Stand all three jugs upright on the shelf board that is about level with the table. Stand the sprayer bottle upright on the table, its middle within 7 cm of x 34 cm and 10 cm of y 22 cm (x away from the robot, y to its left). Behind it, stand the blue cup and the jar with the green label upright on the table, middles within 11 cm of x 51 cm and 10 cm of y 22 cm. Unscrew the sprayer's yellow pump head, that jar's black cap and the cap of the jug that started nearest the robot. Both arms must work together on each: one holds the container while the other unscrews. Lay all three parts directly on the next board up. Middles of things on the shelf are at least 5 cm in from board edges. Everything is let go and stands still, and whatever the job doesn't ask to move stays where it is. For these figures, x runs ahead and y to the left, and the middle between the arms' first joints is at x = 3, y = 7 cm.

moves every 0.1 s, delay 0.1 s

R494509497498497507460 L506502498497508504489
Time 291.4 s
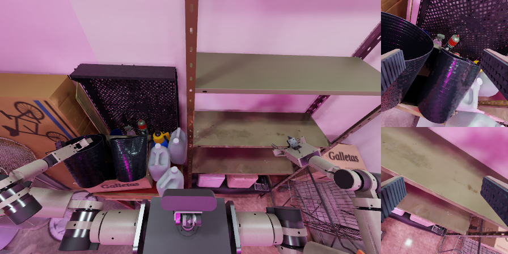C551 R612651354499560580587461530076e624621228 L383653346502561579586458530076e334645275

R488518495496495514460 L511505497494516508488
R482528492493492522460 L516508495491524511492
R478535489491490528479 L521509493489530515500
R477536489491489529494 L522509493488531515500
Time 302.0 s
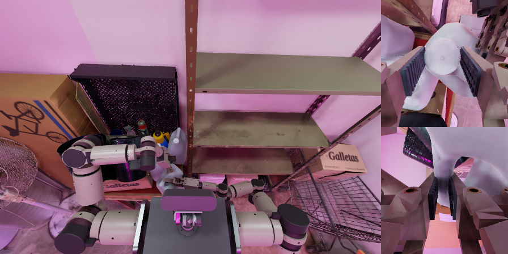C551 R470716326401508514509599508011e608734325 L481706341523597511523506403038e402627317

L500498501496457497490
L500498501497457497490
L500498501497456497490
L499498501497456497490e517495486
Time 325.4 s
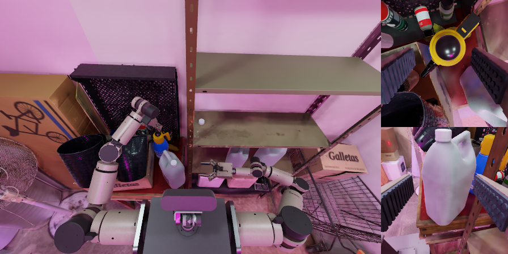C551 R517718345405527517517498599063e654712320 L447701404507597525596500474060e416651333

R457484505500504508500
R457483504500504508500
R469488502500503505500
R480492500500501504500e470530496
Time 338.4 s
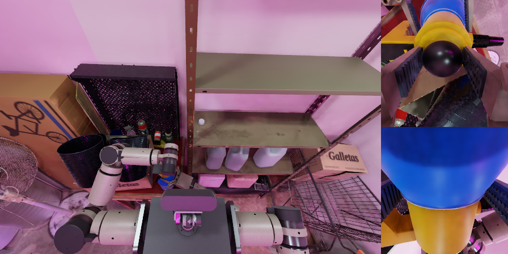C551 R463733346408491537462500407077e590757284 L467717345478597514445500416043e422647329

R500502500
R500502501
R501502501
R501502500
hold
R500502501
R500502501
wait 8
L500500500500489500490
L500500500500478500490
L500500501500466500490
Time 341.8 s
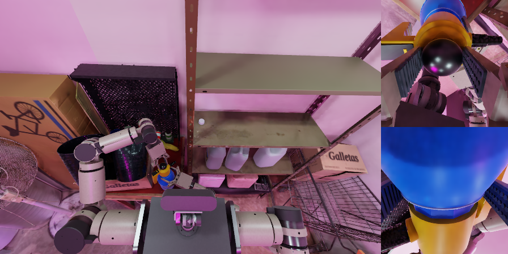C551 R463733346408491537462499407077e590757285 L466713345518596481572500570043e399639328

R500502500 L498499500500481500490
R501502500 L498495500500490500490
R501502500 L498491501e497505504
R501502500 L500486501e499507505
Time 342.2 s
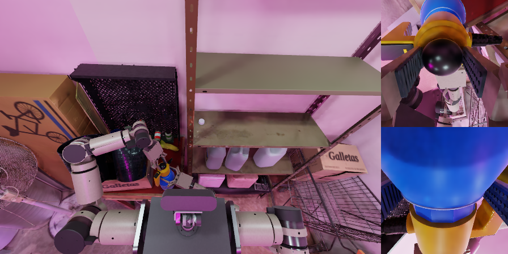C551 R462733346408491537463500407077e590757285 L466712345523596486552500585043e393635325

R501503500 L500482500
R501502500 L500481500
R500502500 L501481500
R500502501 L501486500
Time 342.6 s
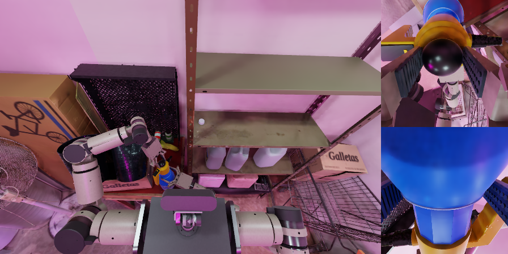C551 R463733346408491537463500407077e590757284 L465704345522596486552500586043e394636326

R500502501 L501491500e501506505
R500502501 L501496500e500507506
R501502501
R501502500
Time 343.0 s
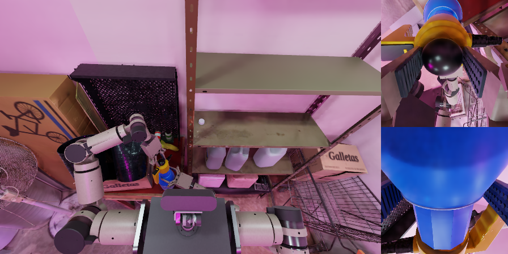C551 R463733346408491537463500407077e590757284 L466701346523597487552500586043e394636326

R500502500e498501496
R500502501
R500502500
R500502501
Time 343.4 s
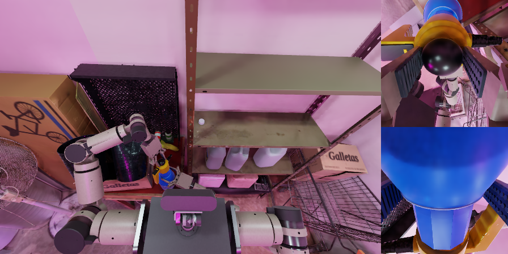C551 R463733346408491537463500407077e590757284 L466701346523596487552500586043e394636326

R500502501
R500502501
R500502501
R500502500
R500502500
R500502501
R500502501500501500509 L500489500
R500502501500501500514 L500478500
R501502500 L506471499503504498490
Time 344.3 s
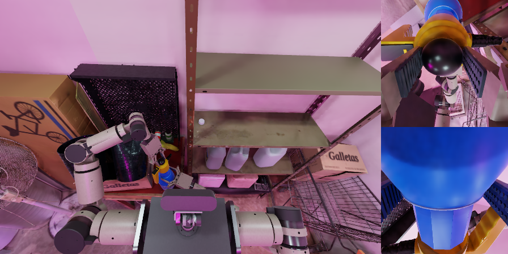C551 R463733346408491538462500407077e590757283 L466697345522596486551500586043e395635325

R501502500 L511467498506507495490
R501497501 L520471495510511490490e492497496
R501492500 L527475493514516486490e483500499
R517494493 L528477492515518485490
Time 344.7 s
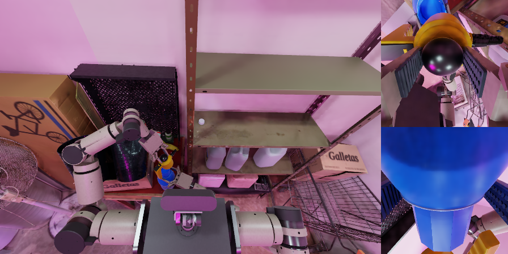C551 R463733346408491538462500408078e592757284 L473684344533594495562483577043e395633323

R532498487 L528478493515517485490
R539504489500498500500 L528477492514517485490
R542506491500497501500 L528477492514517486490
R542506499500496502500 L529478493515517486490
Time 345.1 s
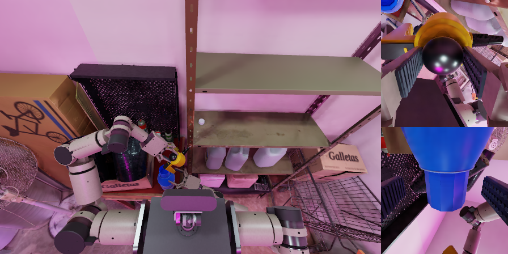C551 R477732341407490536464500407077e606759284 L486674340554584504572452550043e388633323

R543505506500493503500 L529479494515517487490
R544505510501492504500 L531481497516516490490
R544506512501492504500 L535482499518515492490
R544506513501492503500 L538484502519513495490
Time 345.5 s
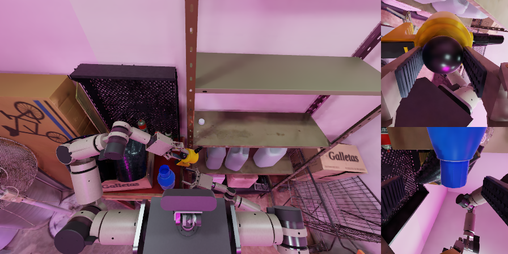C551 R496734343404484525475499403077e624757286 L500664339570571507569430516043e389635324

R544506514501493503500 L540486505520512498490
R544506514501493504500 L544488509522510501490
R544506514501492504500 L546489511523509502490
R543505513501492503500e520484519 L547492514524508504490
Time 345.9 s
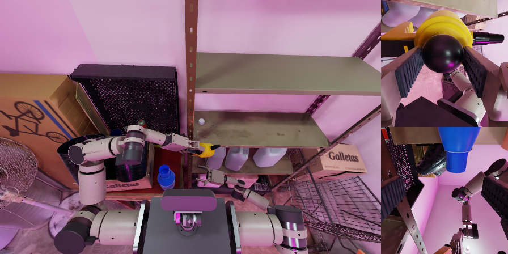C551 R516736348403478512488499401077e636752290 L519658342574565517567429480043e403633322

R543506514501492503500e516484520 L548495517525506505490
R531504509501494503500 L544499520525506505490
R519503507500497501500 L540503522524506504490
R509502503 L536508525522505503490
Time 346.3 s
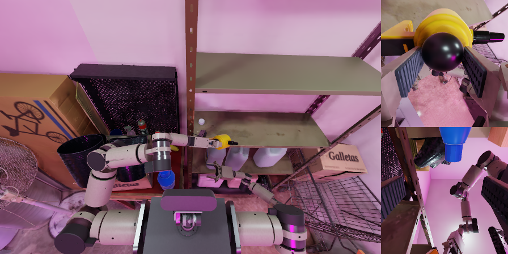C551 R531737352404473501499499400077e641747297 L539656351572560534568447449043e423632316

R502500501 L532512527521505503490e524509494
L527517529520505502490e516510500
L522521532520505501490
L520526534519505500490
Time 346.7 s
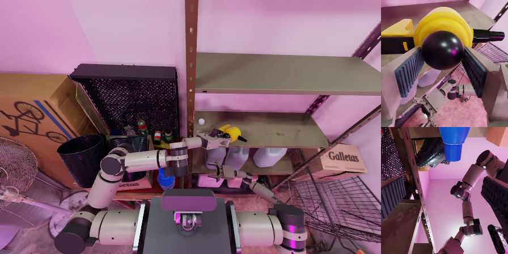C551 R533737352404473500500499400077e641746297 L553661363574548547564470429043e433637315

L518528536518505500490
L516528534517504501490
L516528532516504500490
L512527526512503500490
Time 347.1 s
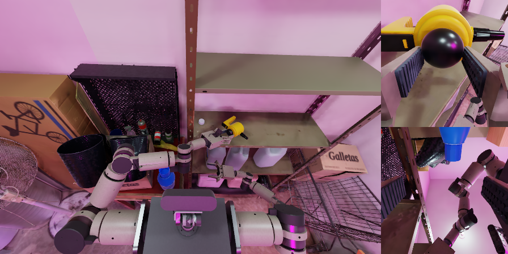C551 R533737352404473500500499400077e641746297 L562672379578533553558491419043e437646320

L508526519508502501490
L506523511504501500490
L503522506
L502515503
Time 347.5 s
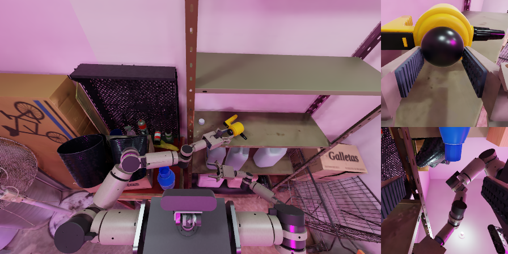C551 R533737352404473500500499400077e641746297 L565682386580527554556500417043e439657326

L501509501
L501505500
L500501500
hold
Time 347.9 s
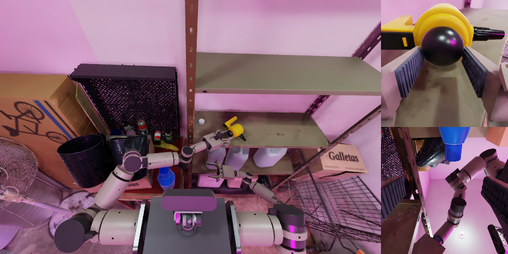C551 R533737352404473500500499400077e641746297 L566686386580527554556500417043e439661327

hold
L494494494500500500520
L488487488500500500520
L481484476501501503518
L475484466502502506500
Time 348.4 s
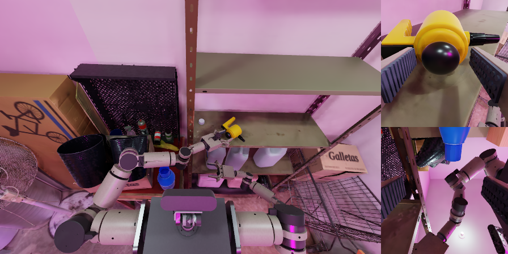C551 R533737352404473500500499400077e641746297 L562682382580528554556500417060e435656328

L474486459503503509500
L474491453504504512500
L472493457505505512500
L469495462506505513500
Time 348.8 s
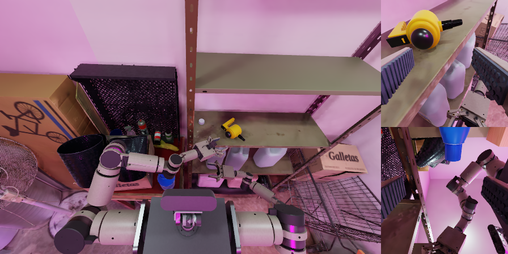C551 R533737352404473500500499400077e641746297 L550678363577538551550512414062e424639322

L465498472507506514500
L461500481508507514500
L456505493509508514500
L452508502510509515500
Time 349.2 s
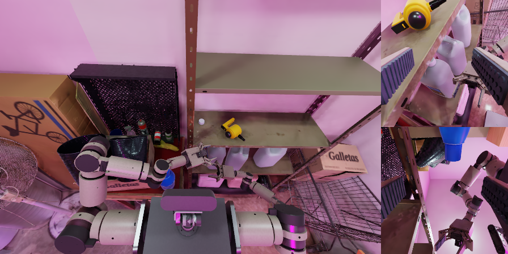C551 R533737352404473500500499400077e641746297 L533679352572549548536532412062e413626313

L449511507510509515500e462490492
L447511510510510515500
L448512513511509516500
L450514514511509516500
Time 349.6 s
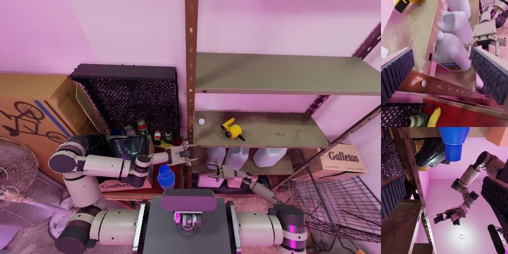C551 R533737352404473500500499400077e641746297 L510685355566559546512552416062e396623311

L454516516511509517500
L458518518511508518500e479511510
L464521522511508520500e490511512
L469523525512508521500
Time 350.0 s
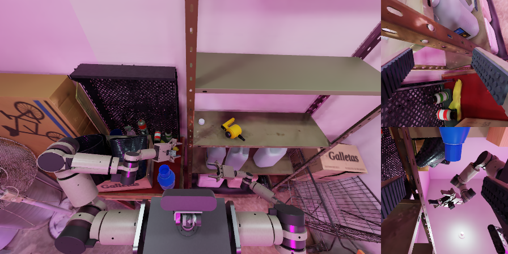C551 R533737352404473500500499400077e641746297 L490692363554568550484566427062e386625313

L473525529513507523500
L476527532514506524500
L482529535515506525500
L486532537515506527500e538510515
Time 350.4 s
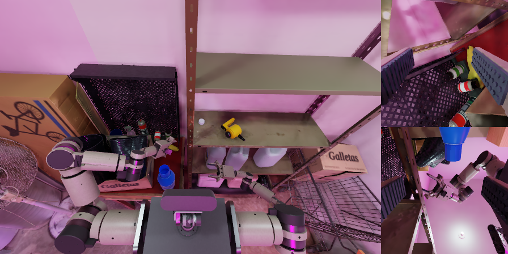C551 R533737352404473500500499400077e641746297 L479704377534572560452568445062e393627316

L489533540515505528500e546516517
L493535541515504528500
L493535542515505527500
L493535541514506527500
